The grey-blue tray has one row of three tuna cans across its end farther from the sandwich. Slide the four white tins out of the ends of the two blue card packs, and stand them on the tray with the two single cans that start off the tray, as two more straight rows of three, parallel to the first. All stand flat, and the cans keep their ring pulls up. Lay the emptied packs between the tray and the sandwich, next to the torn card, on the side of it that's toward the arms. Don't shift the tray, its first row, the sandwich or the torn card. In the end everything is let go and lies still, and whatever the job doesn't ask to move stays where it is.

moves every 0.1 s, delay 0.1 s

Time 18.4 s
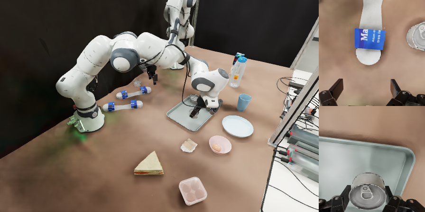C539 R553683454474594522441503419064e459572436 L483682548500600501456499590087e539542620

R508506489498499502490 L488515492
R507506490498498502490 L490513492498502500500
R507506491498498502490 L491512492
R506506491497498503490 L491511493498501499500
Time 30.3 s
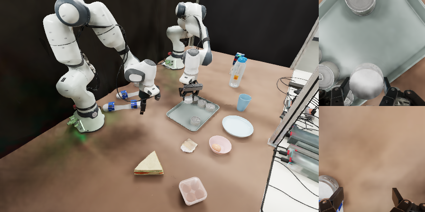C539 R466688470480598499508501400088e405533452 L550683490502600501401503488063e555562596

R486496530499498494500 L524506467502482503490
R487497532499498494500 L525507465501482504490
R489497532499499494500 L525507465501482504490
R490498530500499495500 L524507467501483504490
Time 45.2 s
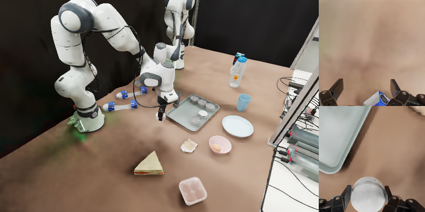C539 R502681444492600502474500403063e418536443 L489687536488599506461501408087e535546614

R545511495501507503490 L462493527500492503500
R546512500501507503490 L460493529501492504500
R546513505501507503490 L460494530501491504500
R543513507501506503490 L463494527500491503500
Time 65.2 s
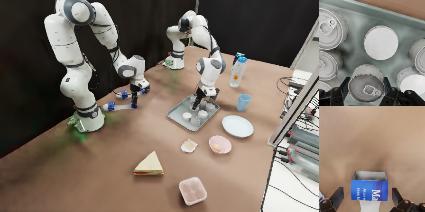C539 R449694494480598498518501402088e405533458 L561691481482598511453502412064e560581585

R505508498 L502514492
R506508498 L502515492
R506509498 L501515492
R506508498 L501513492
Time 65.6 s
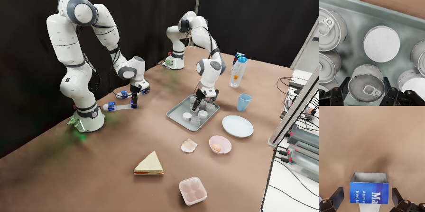C539 R449695494480598497518501402088e407534458 L561692481482598511453502412064e560582584

R506506499 L501511492
R506504499 L501509491
R506503499 L502508491
R506502499 L501506492
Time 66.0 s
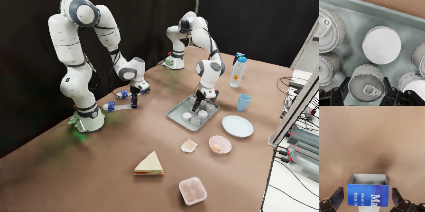C539 R449696494480598497518501402088e409534458 L561694481482598511453501412064e560582584

R506502499 L501505493
R505502500 L501502494
R503501501 L501500495
R501501502 L500499497
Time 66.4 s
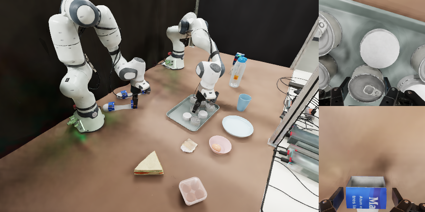C539 R450697493481598497517500401088e410535458 L561696479482598510453500412064e560584583

hold
hold
L499499503
L499499503
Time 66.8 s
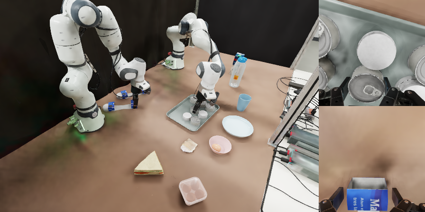C539 R450697494481598497517500401088e411535458 L562696478483598509453500412064e560585583

L499499503
L500499503
L500499503
L501499502
L501499502
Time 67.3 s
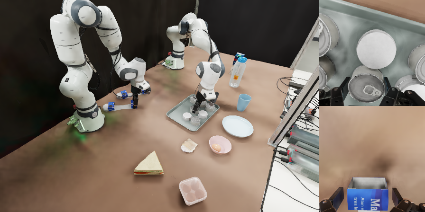C539 R450697494481598497517500401088e411535458 L561696478482598509452500412064e560585583

hold
hold
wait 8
R500499499500500500460 L499499501500501500514
R500499499500500500460 L499500501500501500514
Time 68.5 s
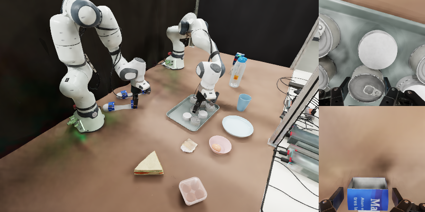C539 R450697494481598497517500401087e411535458 L562695479483598510453500412064e560585583

R500499499500500500460 L499500501500501500514
R500499499500500500460 L500500501500500500512
R500499499500500500460
R500499499500500500460 L500502501
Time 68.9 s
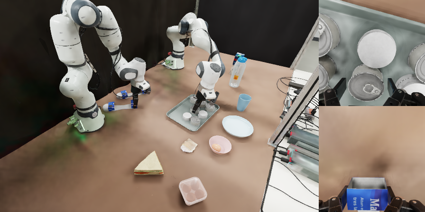C539 R450697494481598497517500401070e411535458 L561695478483598510452500412078e560584583

L500502501
L500502501
L500502501
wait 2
R502499495500502500490 L500498500
R504499491500505500490 L500494499
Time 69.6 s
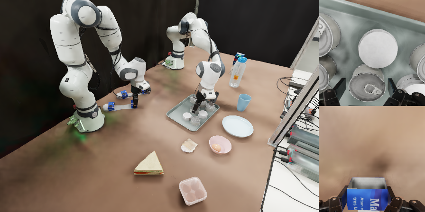C539 R450697494481598497517500401070e411535458 L561695479483598510452501412079e560584583

R508499485500508500490 L500488499
R510499481500511500490 L500483499
R512499476500514500490 L496476501
R513498473500517500490 L492472503500499500500
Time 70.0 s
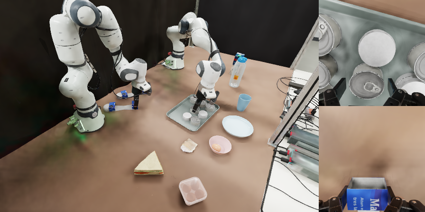C539 R453697491481598498511500401070e412535457 L561693478483598510452500412079e560583584

R513498470500519500490 L477476508500496500508
R513498467500520500490 L464483513500493500508
R500500500500500500490 L500500500500500500508
R500500500500500500490 L500500500500500500500
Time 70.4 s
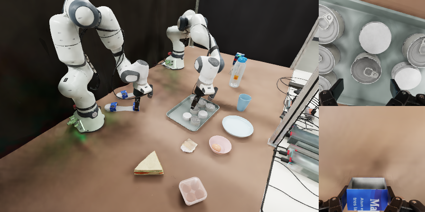C539 R456697486480598500500500400070e412535455 L557687480483598510452501412086e558579585

R495500509500496500490 L509503496
R496500508 L506503496
R497500505 L501502496
R498500503 L500502496
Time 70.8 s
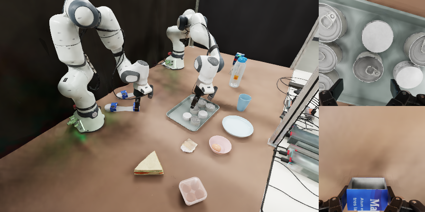C539 R456697486480598500501500400070e412535455 L558686481484598510453501412087e558577586

R498500503 L500502496
R499498502500500499490 L498501496
R500495500500501499490 L496500497499499501500
R503494495500504498490 L492500498
R505492491500506497490 L489500499498498501500
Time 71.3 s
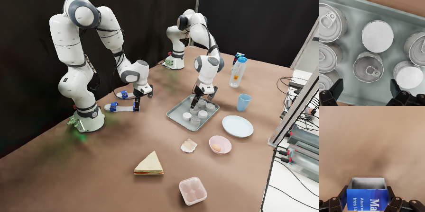C539 R456697486480598499502500400070e412535455 L558686481484598510453501412087e558577586

R508491485500509497490 L485499500498497501500
R510491481500511497490 L483499501498496501500
R511493476500513498490 L479498504499495501500
R511494474500514498490 L477497506499494500500
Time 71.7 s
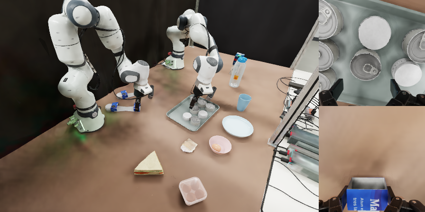C539 R458696483482598501494500400070e411534454 L555687480483598510453500412087e557577586

R511495472500515499490 L466495509499492500500
R511496471500515499490 L457494513499490500500
R509496476500513499490 L460493513499490500500
R509496476500513499490 L457493516499490500500
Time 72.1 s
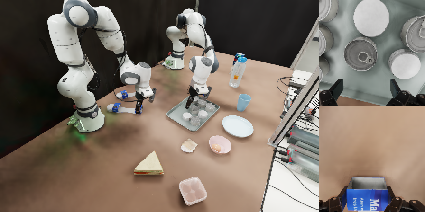C539 R461696477482598503483500401070e411534453 L548688482484598509456501410087e554575587

R510496475500514499490 L456493517499489500500
R509496477500513499490 L462494515499490501500
R511495474500514499490 L459494516499489501500
R512495472501515499490 L457494517499489501500
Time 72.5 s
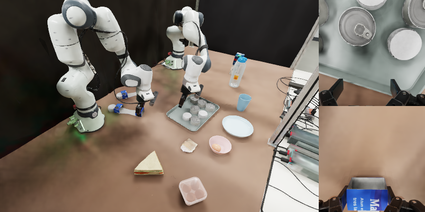C539 R464696470483598504473499404070e412534451 L536687485484598508462501407087e550571589

R512495475501513499490 L463494515499490501500
R514495472501514499490 L459494516499489500500
R516496470501515499490 L457494517498489500500
R514496474501513499490 L462494515498490500500
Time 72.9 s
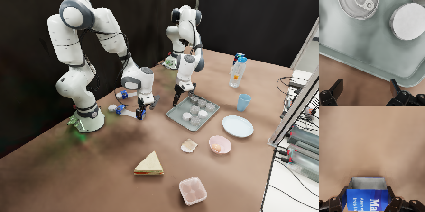C539 R467696462484598506461499408070e412534449 L525687488484598507469501405087e546568591

R516497472501513500490 L459494516499489501500
R518498470501514500490 L458493517499489501500
R516499473501512500490 L464493515499490501500
R518500471501511501490 L461494516499489501500
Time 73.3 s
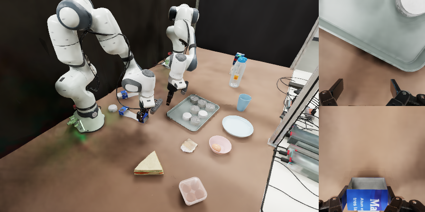C539 R471694454486599508451500413070e412534447 L513687491484599505475501403087e541565592

R519502469501511502490 L458494516499489501500
R516503473501509503490 L463494514499489501500
R518505471501509503490 L460494515499489501500
R520507469502509503490 L458494516499489501500
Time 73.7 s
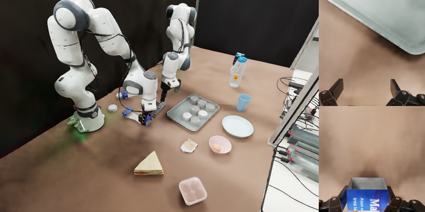C539 R477693446489599508443500418070e413534444 L502687494484599504482501402087e537564594

R518508473502507503490 L464494515499490501500
R520509471502507504490 L461493516499490500500
R521509469502506504490 L458493516499489500500
R519509473502505504490 L464493514498489500500
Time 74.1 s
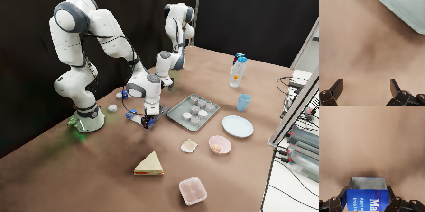C539 R483692437490599510437501423070e416536441 L489687498484599503490502401087e532563596

R521509471501505503490 L462494514498489500500
R522510469501505503490 L462495515498489500500
R519509473501504503490 L469495513499490500500
R521509471502504503490 L467495514499490500500
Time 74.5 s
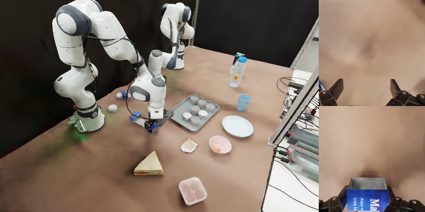C539 R488692430490599510434501425070e420537438 L478687501484599502496501400087e527563597

R523509469502504503490 L464495514499489500500
R520509472502503503490 L469495511499490500500
R522510470502502503490 L465496512498490499500
R524510469502501503490 L462496512498489499500
